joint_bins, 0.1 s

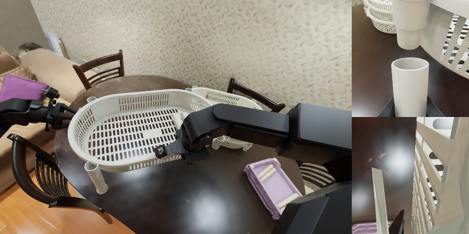R joints -123 45 116 -113 -91 37 75, 356 -190 325, 15 -5 -99, 97 20 14, 12. L joints 71 -41 -65 56 89 -65 -41, 554 180 294, 15 -90 -40, -98 -20 8, 26. Camera 103 -52 776, 67 -20 -71, -15 -98 14

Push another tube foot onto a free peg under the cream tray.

127 129 128 128 128 129 129 0 124 132 133 125 119 122 134 0
